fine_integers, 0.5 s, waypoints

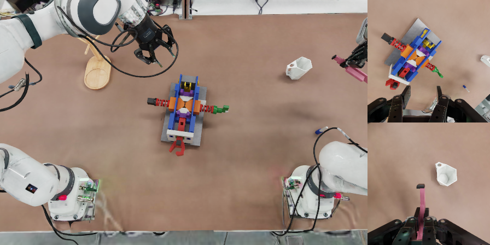R 439 -637 283, 11 20 -97, 86 -50 -1, 8. L 379 81 406, -12 -43 -90, 54 -79 30, 48. Camera -86 22 1039, 34 0 -94, -1 -100 0
43893,-63748,28326,-26064,-14963,-3017,755,37876,8147,40585,26309,7348,-3277,4808

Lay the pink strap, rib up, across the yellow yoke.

39331,-52373,39908,-25527,-9328,-968,7,37820,3704,38417,25713,8378,-4083,4795
